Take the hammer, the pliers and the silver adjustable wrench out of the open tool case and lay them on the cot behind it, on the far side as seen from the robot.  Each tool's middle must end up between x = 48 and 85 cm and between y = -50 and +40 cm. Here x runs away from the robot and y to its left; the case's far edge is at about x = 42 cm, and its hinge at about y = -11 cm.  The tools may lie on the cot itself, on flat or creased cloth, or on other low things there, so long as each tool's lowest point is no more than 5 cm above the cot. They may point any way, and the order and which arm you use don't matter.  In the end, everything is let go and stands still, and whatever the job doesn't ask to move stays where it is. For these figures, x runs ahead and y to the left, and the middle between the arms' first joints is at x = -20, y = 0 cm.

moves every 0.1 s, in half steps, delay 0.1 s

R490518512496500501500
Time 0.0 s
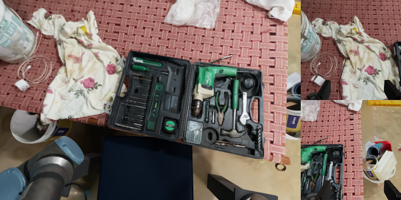C576 R625584273511589545598498480088 L383583315506588546599501485087

R461570545489498506500
R420644583476496511500
R382716599465496516500
R360766583454496514500
R405684545469498509500
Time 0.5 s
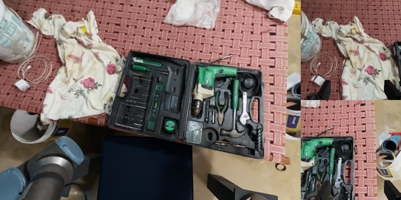C576 R610611286504595531598502482088 L383583315506588546599501485087

R405692514467498507500
R403704488464502506500
R415684485466500505500
R434652467472502502500
R448628460478500501500
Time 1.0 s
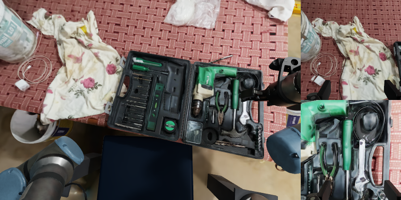C576 R589655288499600504598502481088 L383583315506588546599501485087

R450630456475502499500
R479558478490500500500
R495514495
hold
hold
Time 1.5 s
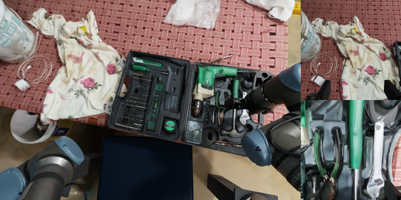C576 R583672282499600493598500481088 L383583315506588546599501485087

hold
R500510498500500500460
R499522496500500500460
R501534494500500500460
R499536496500500500460
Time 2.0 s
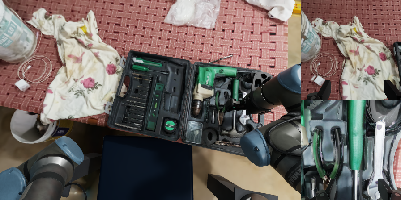C576 R583674282498600494598500481064 L383583315506588546599501485087

R500530498500500500465
R500522500498500498475
R500500500500500500500
R500500500500500500517
R500486500502500502517
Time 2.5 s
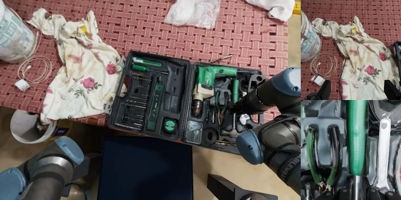C576 R583678282499600493598500481022 L383583315506588546599501485087

R502498500500500500517
R500500500500500500505
hold
hold
hold
R502500500500500500482
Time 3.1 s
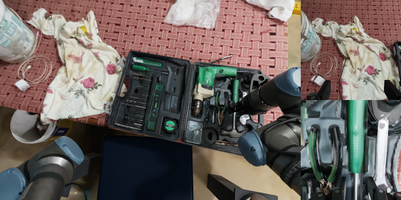C576 R583677282498600494598500481039 L383583315506588546599501485087

R504502499498500498482
R502506500498500498483
R502512502
R500514502
R500516500
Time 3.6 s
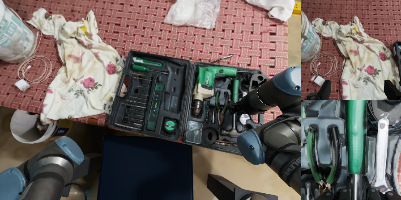C576 R583678282499600493598500481022 L383583315506588546599501485087

R500512500
R500508500
R502504500500500500479
R502504500500500500479
R502502500500500500480
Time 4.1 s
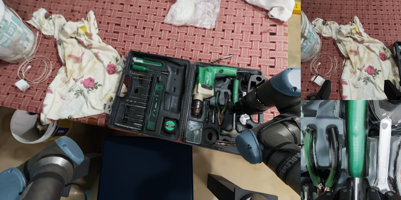C576 R583680282499600493598500481016 L383583315506588546599501485087

R500502500500500500491
R501496496500500500491
R500498500502500500491
R500500500500500500491
R500500500
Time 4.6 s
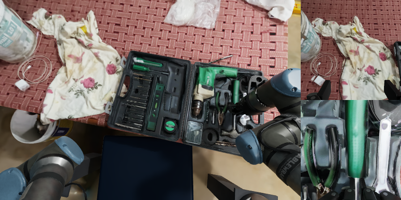C576 R583680281499600492598499481010 L383583315506588546599501485087

R500510500
R500508500
R500504500
R500514498
R500512498
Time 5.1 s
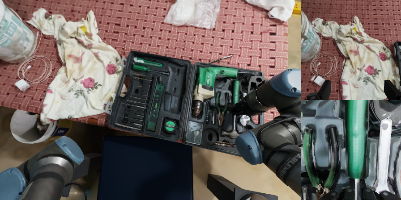C576 R583681281499600492598499481010 L383583315506588546599501485087

R503502495
R502514500
R500524500
R499510496
R500520498
